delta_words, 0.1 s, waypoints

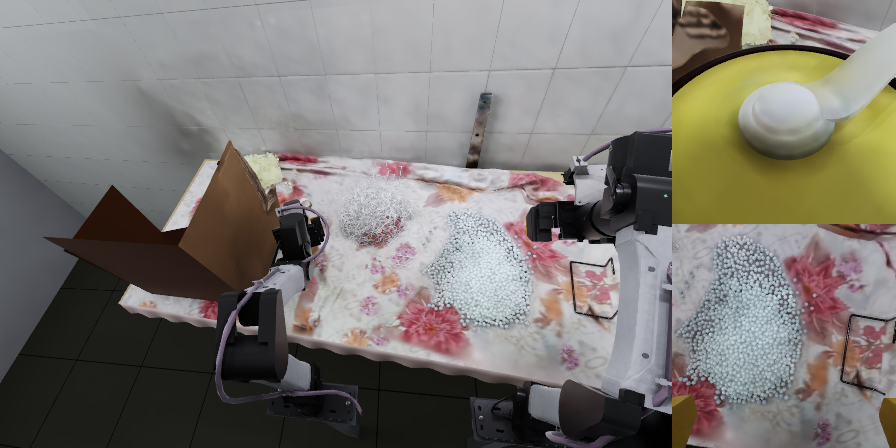R 325 561 358, 5 87 49, 99 1 -12, 94. L -237 739 560, -20 45 87, 97 1 22, 74. Camera 870, -14 79 59, 98 17 0

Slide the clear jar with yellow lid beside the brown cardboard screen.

R right 0 L left 11 up 17 away 49 tipaway 3 tipleft 1 close 42
